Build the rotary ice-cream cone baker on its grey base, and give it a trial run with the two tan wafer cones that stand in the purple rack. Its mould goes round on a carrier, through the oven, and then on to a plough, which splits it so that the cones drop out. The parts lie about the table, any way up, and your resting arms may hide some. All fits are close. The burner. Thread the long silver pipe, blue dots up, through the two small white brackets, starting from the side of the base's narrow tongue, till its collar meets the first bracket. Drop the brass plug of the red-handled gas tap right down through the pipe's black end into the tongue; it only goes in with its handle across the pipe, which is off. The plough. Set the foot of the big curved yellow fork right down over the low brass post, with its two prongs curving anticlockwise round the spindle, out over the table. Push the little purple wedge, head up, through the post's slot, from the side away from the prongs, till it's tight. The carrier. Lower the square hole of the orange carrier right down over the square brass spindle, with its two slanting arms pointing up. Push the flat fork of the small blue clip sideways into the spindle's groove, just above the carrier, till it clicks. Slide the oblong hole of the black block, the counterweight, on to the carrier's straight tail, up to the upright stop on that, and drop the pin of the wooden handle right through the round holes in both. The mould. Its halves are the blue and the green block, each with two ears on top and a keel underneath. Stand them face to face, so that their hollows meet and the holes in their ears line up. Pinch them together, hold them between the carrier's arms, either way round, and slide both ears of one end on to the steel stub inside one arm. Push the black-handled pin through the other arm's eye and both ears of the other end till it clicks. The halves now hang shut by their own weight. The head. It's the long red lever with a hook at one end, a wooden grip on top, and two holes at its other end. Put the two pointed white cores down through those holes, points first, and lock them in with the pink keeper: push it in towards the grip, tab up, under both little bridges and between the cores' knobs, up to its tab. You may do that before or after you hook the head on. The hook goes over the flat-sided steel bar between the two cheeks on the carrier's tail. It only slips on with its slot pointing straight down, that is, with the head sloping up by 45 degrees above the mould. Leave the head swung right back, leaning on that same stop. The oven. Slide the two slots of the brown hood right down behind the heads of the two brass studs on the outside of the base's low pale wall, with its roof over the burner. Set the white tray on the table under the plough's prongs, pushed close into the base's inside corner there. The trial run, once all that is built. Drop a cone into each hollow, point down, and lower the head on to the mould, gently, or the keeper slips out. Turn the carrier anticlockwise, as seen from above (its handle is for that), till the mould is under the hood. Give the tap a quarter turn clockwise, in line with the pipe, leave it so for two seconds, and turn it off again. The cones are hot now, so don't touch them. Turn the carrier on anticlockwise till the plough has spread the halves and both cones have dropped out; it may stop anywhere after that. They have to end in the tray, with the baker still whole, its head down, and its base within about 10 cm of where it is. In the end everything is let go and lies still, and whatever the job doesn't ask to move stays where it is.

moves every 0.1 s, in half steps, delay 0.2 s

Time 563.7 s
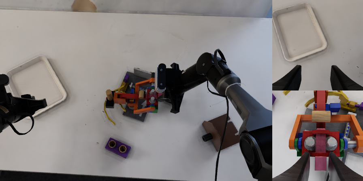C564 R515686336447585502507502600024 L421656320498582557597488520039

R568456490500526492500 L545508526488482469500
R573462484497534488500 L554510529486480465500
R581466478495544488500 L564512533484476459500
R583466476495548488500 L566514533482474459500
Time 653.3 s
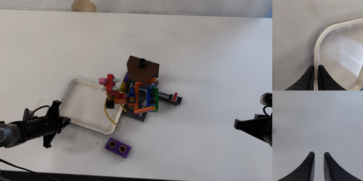C564 R578657306511579560599498484011 L432713323539582543528445579005

L510502497
L512502495
L516502495
L518502493496502496495
L522502491494502496495
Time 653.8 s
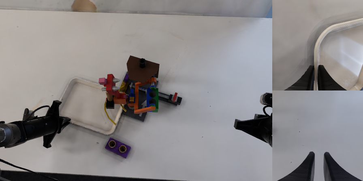C564 R578657306511579560599498484011 L432713323538582543528445579005

L520502491494502496495
L520502493496502494495
L518502493496504494495
L518502493496504494495
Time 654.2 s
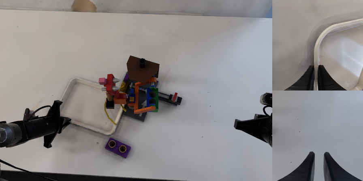C564 R578657306511579560599498484011 L433713323537583542529446579005

L518502493496504494495
L518502493498504494495
L518502493498504494495
L518502493498504494495
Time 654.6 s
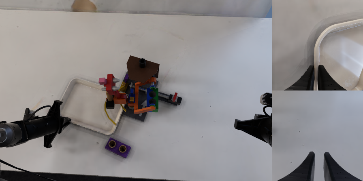C564 R578657306511579560599498484011 L433713323537583542529447580005

L518500493498504494495
L518500493498504494495
L518500493498504494495
L518500495498502494495
L518500495498502494495
L518500495498504494495
L518500495498504494495
L518500495498504494495
L518500493498504494495
L518502493498504494495
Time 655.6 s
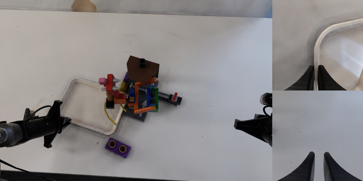C564 R578657306511579560599498484011 L433713323537583542529447580005

L518502493498504494495
L518500493498502494495
L518500493498504494495
L518500495498504494495
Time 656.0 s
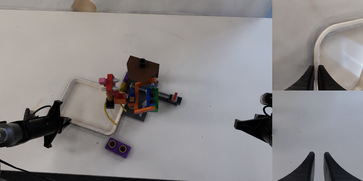C564 R578657306511579560599498484011 L433713323537583542529447580005

L516500495498504494495
L516500495498502494495
L518500493498504494495
L510500495498504494495
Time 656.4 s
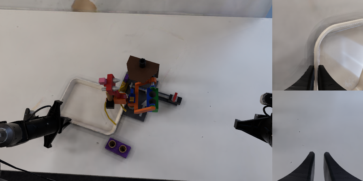C564 R578657306511579560599498484011 L433713323537583542529447580005

L504500500498502494495
L504500498498502492518
L506500498498502492518
L508500500498502492512
L510496503500502492500
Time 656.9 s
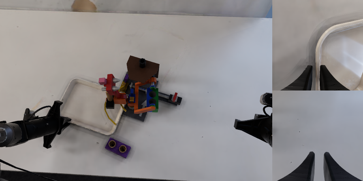C564 R578657306511579560599498484011 L432714322537584540530448580021

L510496503500500492500
L510496503500500492500
L506488500500500492500
L502478496500500492500
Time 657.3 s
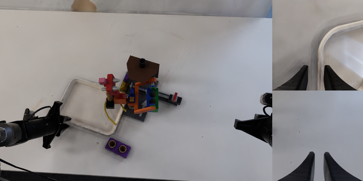C564 R578657306511579560599498484011 L432714322537584540531448580021

L500472492500500492500
L500464492502500492500
L502460494504500492500
L504458496503500490500
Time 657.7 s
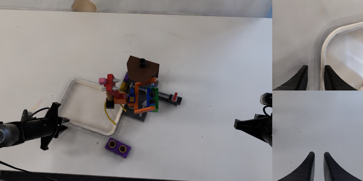C564 R578657306511579560599498484011 L430713320536585538531450581022

L510466499503502488500
L516472503503502488500
L520476507505504488500
L519476509505502488500
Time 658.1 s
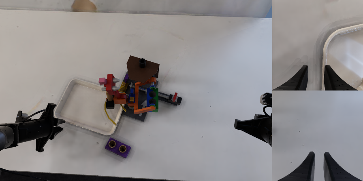C564 R578657306511579560599498484011 L428711318535586538530451582022

L519478509505502488500
L519478509505502488500
L519478509505502488500
L521478509505502488500
L521478509505502488500
L521478509505504490500
L521478509505504490500
L519478509505502488500
L519480509505502488500
L519480509505502488500
R494502504498494496530 L516456505505504488500
R490502509496486492530 L514432503505502488500
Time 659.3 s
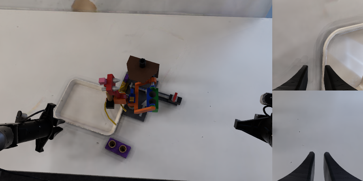C564 R578657306511579560599498484011 L428710318535585538530451582022

R483504515493476486517 L516422503508514496500
R479506521493468480500 L518422507512526503500
R475506525491462476500 L518428507515536511500
R473506527493458474500 L518434505515540515500
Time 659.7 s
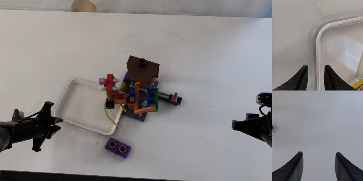C564 R575658308509580559600494494041 L428703318535585540535449579022

R472504530493456474500 L518438503515542517500
R469506528493456474500 L516438501515542519500
R467506528495458474500 L512438499513540521500
R467506528495458474500 L510438495513540523500
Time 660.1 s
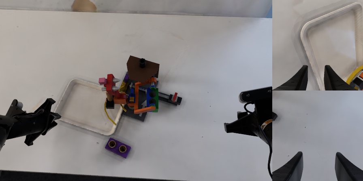C564 R570659311505582556597482518041 L428695319532586540557449565022

R465506528497458474500 L504438494513538525500
R465506528497456474500 L502438492511536527500
R463506526497456474500 L496436492512534529500
R461506524497456474500 L493434490512532531500
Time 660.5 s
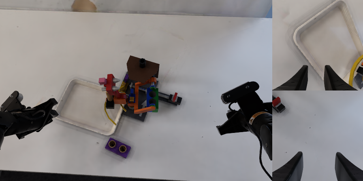C564 R564661314503584555587471540041 L427687319525587541577456547022

R459508524497456474500 L487432489512528533500
R459508522497456474500 L483430487512526535500
R457508522499456474500 L479426485512524535500
R455508520499456476500 L477424485514520537500
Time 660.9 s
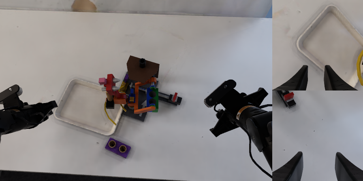C564 R558663317501586552570462561041 L424678319515588545591470529022

R455508518499456476500 L473420483514518537500
R453510519499456476500 L469418482514514539500
R453510517501456476500 L473428481512510531500
R451512515501456476500 L477440481509506526500
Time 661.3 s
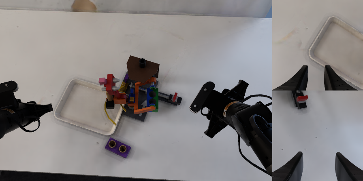C564 R551665319499587550548456576041 L420667318501585553598489515022

R449512513501456476500 L483454483505502518500
R449512513501456476500 L489462483505500512500
R448512511501456476500 L491468484502498506500
R446512509501456476500 L493472486502498504500
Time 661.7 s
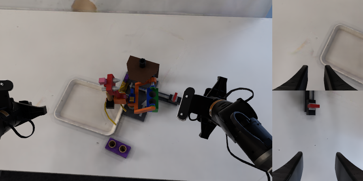C564 R543668321498587549522453585041 L416661317492582557599502511022

R446512507503454478500 L495478488
R446512505503454478500 L497482488
R444512503503454478500 L497484488
R442512501503456476500 L497484488
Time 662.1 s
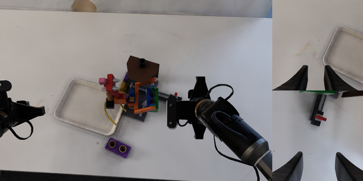C564 R534670321496588548495452587041 L416659317491581558599503511022

R442514499503456478500 L499484488
R444516497503456478500 L499484488
R444516495505456478500 L499484488
R444516493505454478500 L499484488
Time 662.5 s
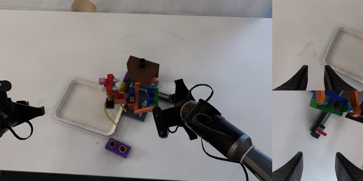C564 R525673320495588547468454583041 L416659317491581558599503511022

R441516491505454478500 L499484488
R441516491505454478500 L499488490
R441516487505454478500 L500490492
R441516485505456478500 L500490492
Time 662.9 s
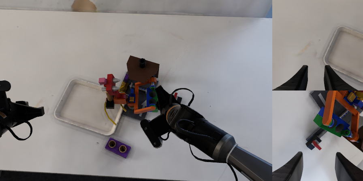C564 R517676318493588547443458571041 L416659316491581558599504511022

R441518483507456480500 L500490492
R443518481507454480500 L500490494
R443518479507454480500 L500490494
R443518477507454480500 L500490494
